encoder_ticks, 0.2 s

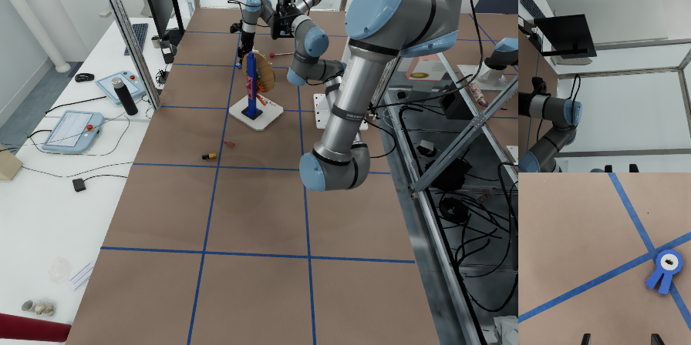R joints 45 -74 99 -69 112 87, 529 -328 93, 19 9 -98, -44 -88 -17, 57. L joints -25 -116 -126 -158 -87 -103, 337 9 532, 35 -94 -5, -3 -7 100, 18. Camera 383 1114 1006, 2 -57 -82, -100 -4 0
2562,1209,3175,1264,3327,3034,57,1768,733,613,252,1055,877,18

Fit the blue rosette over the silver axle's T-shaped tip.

2621,1258,3075,1178,3422,3168,57,1768,733,613,252,1055,877,18
